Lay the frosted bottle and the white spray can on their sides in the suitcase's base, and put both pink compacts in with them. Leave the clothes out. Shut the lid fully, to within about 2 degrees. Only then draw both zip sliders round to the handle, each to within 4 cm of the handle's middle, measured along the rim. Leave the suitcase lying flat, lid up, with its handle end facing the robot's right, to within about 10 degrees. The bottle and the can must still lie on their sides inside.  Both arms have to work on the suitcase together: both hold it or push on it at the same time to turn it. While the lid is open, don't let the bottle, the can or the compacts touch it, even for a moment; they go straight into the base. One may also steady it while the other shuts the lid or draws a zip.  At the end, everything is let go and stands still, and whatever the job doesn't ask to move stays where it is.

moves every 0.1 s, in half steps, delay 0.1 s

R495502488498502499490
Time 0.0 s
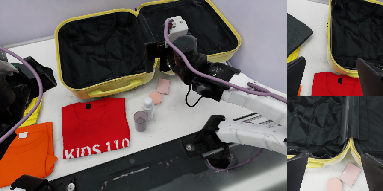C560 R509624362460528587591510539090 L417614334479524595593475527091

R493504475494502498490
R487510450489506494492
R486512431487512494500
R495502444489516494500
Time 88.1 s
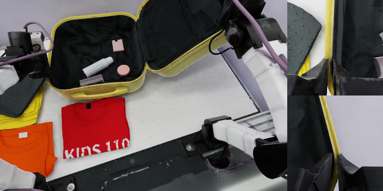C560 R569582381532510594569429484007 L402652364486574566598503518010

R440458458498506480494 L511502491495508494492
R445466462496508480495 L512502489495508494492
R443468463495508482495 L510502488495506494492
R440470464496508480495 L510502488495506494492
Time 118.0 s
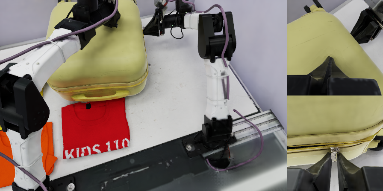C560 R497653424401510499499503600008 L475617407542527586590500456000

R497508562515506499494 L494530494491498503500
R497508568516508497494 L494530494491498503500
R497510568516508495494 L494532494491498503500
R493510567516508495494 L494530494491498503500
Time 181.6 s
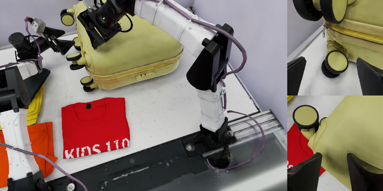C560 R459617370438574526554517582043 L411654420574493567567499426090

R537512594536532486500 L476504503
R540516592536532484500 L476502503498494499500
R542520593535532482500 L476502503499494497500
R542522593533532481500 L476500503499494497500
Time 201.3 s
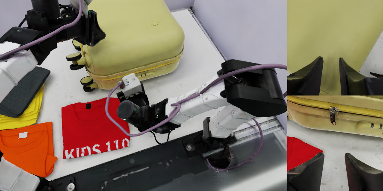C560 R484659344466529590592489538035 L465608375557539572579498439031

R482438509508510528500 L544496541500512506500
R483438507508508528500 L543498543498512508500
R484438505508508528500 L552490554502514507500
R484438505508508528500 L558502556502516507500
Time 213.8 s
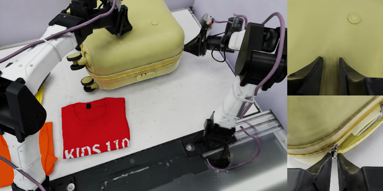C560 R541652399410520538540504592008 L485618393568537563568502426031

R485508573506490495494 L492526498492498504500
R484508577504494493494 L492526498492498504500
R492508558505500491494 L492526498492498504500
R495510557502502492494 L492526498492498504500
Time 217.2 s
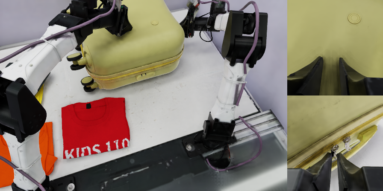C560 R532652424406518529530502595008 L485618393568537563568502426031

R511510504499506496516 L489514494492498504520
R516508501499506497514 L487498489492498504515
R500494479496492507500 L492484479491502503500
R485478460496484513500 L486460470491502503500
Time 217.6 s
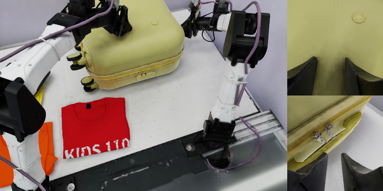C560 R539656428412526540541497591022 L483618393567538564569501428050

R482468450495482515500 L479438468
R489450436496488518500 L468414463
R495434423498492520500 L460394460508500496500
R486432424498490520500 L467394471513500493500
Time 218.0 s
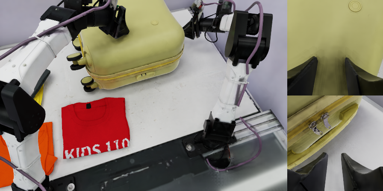C560 R543657427414528542544499590022 L480618388565548559568497427050

R481412427504494520500 L466378468519500491500
R476412430507496519500 L471366474526502489500
R473424420504496520500 L471356474531502487500
R471432438504492520500 L481356486536504486500
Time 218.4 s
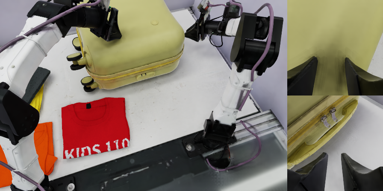C560 R547653420417527549551499586022 L474617382562556555570492429050

R468442456505486518500 L496358499543504484500
R463454463503482518500 L508360507547506485500
R463460451499484516500 L507356504547506483500
R462462448499484516500 L506354506547506483500
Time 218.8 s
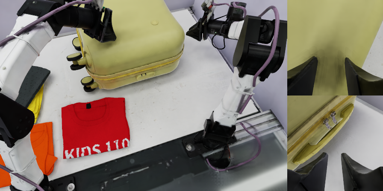C560 R548649418419524554555498584022 L470617379561559553571489430050

R462462448499482516500 L508352509549506484500
R459456456503480516500 L510354514551506485500
R458460460501478515500 L511358518551506485500
R456462459501478515500 L513356519552506483500
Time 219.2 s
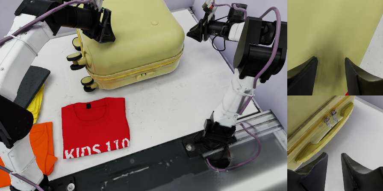C560 R549648417420524555557498582022 L470616377561559552570489430050

R457464457501478515500 L512356521552506483500
R461462452501480515500 L505354516552504483500
R469466452501484515500 L501362515547502485500
R478472457502488513500 L498386518540502487500
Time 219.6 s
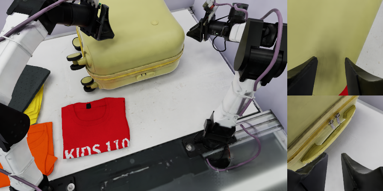C560 R548646414420523555556499583022 L469608375564554555569491428050

R482478465503490511500 L497418522532502491500
R482482471501488511500 L499448523525500493500
R485482474503490509500 L500458521521500494500
R487484475503490509500 L499456516521500494500
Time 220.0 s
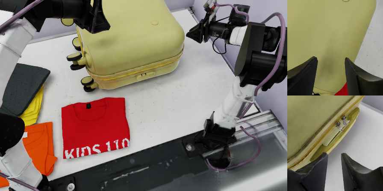C560 R547643411420522556557500582022 L468600375565549558568495427050

R488486471501492509500 L498454514521500494500
R490486478501492509500 L497456516518500495500
R489486482502490507500 L501464517518500495500
R490490486502490507500 L504468520516500495500
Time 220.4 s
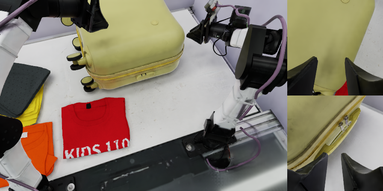C560 R547642409420520557558500581022 L467598374566548558568495427050

R487494488502490507500 L505468523518500495500
R487496488502490507500 L505468523518500495500
R487494488502490507500 L505468523518500495500
R489494488502490507500 L505468523518500495500
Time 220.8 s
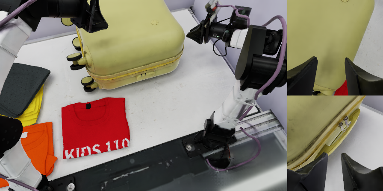C560 R547642409420520557558501581022 L467598374566548558568495427050

R490494491501490504500 L505468523518500495500
R492496491501492504500 L504470520516500497500
R495500494 L503476518514500496500
L503482511509500497500
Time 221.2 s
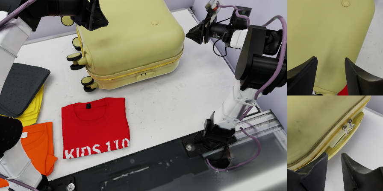C560 R545641407417517554555501584022 L467596376566544560568498427050

L501488509507500498500
R501504503 L501494503
R501504503
R501504503
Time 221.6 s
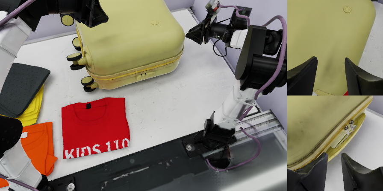C560 R545641407417517553554501584022 L468594377567541562568500427050

R501504503
R501504503
R501504503
R501504503
R501504503
R501504503
R501504503
R501504503
R501504503
hold
L499504497
L501504498
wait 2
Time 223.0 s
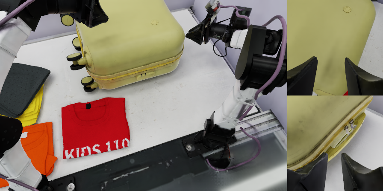C560 R545641407417517553554502584022 L468594377567541562568500427050

hold
hold
hold
hold
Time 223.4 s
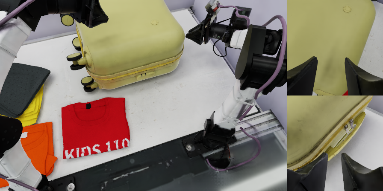C560 R545641407417517553554502584022 L468594377567541562568499427050

done
